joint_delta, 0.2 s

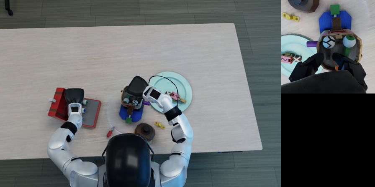R joints -63 -35 34 20 -46 -26 27, 348 -26 154, 8 -5 -100, 28 96 -3, 16, tips -8 72 128, -9 93 127, -47 40 57. L joints -52 51 -64 27 20 30 14, 359 267 53, 6 20 -98, 99 -14 4, 7, tips 1 77 120, 0 91 125, 45 46 56. Camera 28 -32 1064, 34 -1 -94, -1 -100 1

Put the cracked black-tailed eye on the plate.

R503508508517491492481496t500500500i500501500 L500500500500500500500493i500500500
